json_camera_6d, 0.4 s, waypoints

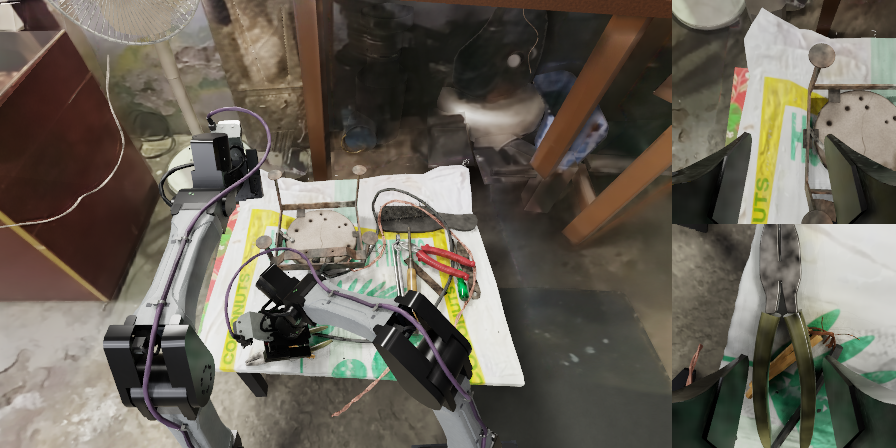R -108 281 827, -42 66 62, -28 -75 60, 60. L -212 -93 802, -3 -40 92, 100 -6 1, 60. Camera 854, -2 -62 -78
{"right": {"position": [-0.108, 0.281, 0.827], "rotation": [-0.863, -0.078, -0.499, -0.281, -0.747, 0.603], "gripper": 0.060}, "left": {"position": [-0.212, -0.093, 0.802], "rotation": [-0.046, -0.916, -0.398, 0.998, -0.055, 0.011], "gripper": 0.060}}

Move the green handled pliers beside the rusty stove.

{"right": {"position": [-0.096, 0.224, 0.753], "rotation": [-0.864, -0.076, -0.498, -0.283, -0.744, 0.605], "gripper": 0.060}, "left": {"position": [-0.212, -0.093, 0.801], "rotation": [-0.046, -0.916, -0.398, 0.998, -0.055, 0.011], "gripper": 0.060}}
